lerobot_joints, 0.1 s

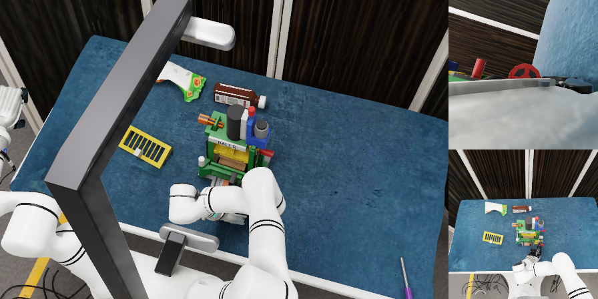R joints 90 -118 35 -73 -126 -86 -66, 383 -102 69, 86 -52 4, -11 -26 -96, 45, tips -14 71 142, -26 131 141, -27 81 80, -45 84 77, -63 89 72. L joints 9 -48 -24 -118 70 74 38, 324 495 270, 46 -3 -89, 88 17 45, 41, tips 12 72 142, 25 130 140, 30 85 81, 49 88 78, 67 93 74. Camera -295 -242 1502, 47 16 -87, 31 -95 0
{"right_j1.pos": 90.4, "right_j2.pos": -117.7, "right_j3.pos": 34.8, "right_j4.pos": -72.9, "right_j5.pos": -126.3, "right_j6.pos": -86.5, "right_j7.pos": -66.1, "right_grip.pos": 44, "right_thumb_x.pos": -14.3, "right_thumb_y.pos": 70.9, "right_thumb_z.pos": 141.5, "right_index_x.pos": -26.4, "right_index_y.pos": 131.2, "right_index_z.pos": 140.9, "right_middle_x.pos": -27.2, "right_middle_y.pos": 80.6, "right_middle_z.pos": 80.3, "right_ring_x.pos": -45.2, "right_ring_y.pos": 84.1, "right_ring_z.pos": 76.9, "right_little_x.pos": -63.2, "right_little_y.pos": 88.6, "right_little_z.pos": 71.8, "left_j1.pos": 8.6, "left_j2.pos": -48.3, "left_j3.pos": -24.3, "left_j4.pos": -118.5, "left_j5.pos": 70.0, "left_j6.pos": 73.7, "left_j7.pos": 37.8, "left_grip.pos": 39, "left_thumb_x.pos": 11.8, "left_thumb_y.pos": 72.0, "left_thumb_z.pos": 141.6, "left_index_x.pos": 24.8, "left_index_y.pos": 129.7, "left_index_z.pos": 140.4, "left_middle_x.pos": 30.4, "left_middle_y.pos": 85.3, "left_middle_z.pos": 81.1, "left_ring_x.pos": 48.8, "left_ring_y.pos": 88.4, "left_ring_z.pos": 78.5, "left_little_x.pos": 66.5, "left_little_y.pos": 93.2, "left_little_z.pos": 74.0}

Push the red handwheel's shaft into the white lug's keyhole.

{"right_j1.pos": 92.7, "right_j2.pos": -117.7, "right_j3.pos": 33.5, "right_j4.pos": -73.2, "right_j5.pos": -124.6, "right_j6.pos": -85.9, "right_j7.pos": -63.8, "right_grip.pos": 52, "right_thumb_x.pos": -14.4, "right_thumb_y.pos": 70.8, "right_thumb_z.pos": 141.6, "right_index_x.pos": -26.4, "right_index_y.pos": 131.2, "right_index_z.pos": 140.9, "right_middle_x.pos": -27.2, "right_middle_y.pos": 80.6, "right_middle_z.pos": 80.3, "right_ring_x.pos": -45.2, "right_ring_y.pos": 84.1, "right_ring_z.pos": 76.9, "right_little_x.pos": -63.2, "right_little_y.pos": 88.6, "right_little_z.pos": 71.7, "left_j1.pos": 4.2, "left_j2.pos": -54.7, "left_j3.pos": -24.6, "left_j4.pos": -119.1, "left_j5.pos": 67.0, "left_j6.pos": 74.7, "left_j7.pos": 48.0, "left_grip.pos": 36, "left_thumb_x.pos": 11.8, "left_thumb_y.pos": 72.0, "left_thumb_z.pos": 141.6, "left_index_x.pos": 24.8, "left_index_y.pos": 129.7, "left_index_z.pos": 140.4, "left_middle_x.pos": 30.4, "left_middle_y.pos": 85.3, "left_middle_z.pos": 81.1, "left_ring_x.pos": 48.8, "left_ring_y.pos": 88.4, "left_ring_z.pos": 78.4, "left_little_x.pos": 66.5, "left_little_y.pos": 93.2, "left_little_z.pos": 74.0}
